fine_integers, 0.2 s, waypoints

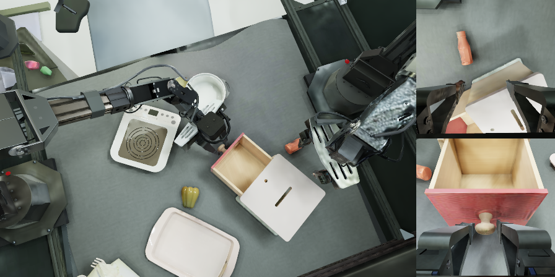R 36 66 59, 67 39 -64, 49 -87 -1, 25. L 143 247 132, 0 -2 -100, 100 1 0, 58. Camera 150 -3 756, -21 6 -98, 33 95 -1
3635,6593,5902,-25676,-6667,-11999,2537,14303,24661,13231,21975,22203,-173,5802

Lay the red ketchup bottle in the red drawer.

3707,6612,5805,-25715,-6603,-11967,0,13165,25798,11724,21606,22808,-86,5670
